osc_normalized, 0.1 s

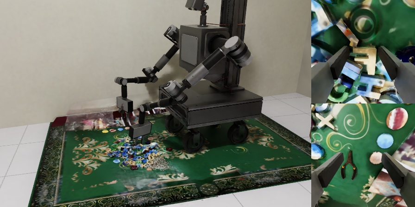R 460 -283 113, 0 0 -100, 35 -94 0, 55. L 425 -49 16, 6 -21 -98, -96 -28 0, 41. Camera 904 1614 945, -32 -88 -34, -94 34 0

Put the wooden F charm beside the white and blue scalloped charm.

[0.000, 0.000, 0.000, 0.000, 0.000, 0.000, -0.31, -0.003, -0.001, 0.000, 0.000, 0.000, 0.000, -0.02]
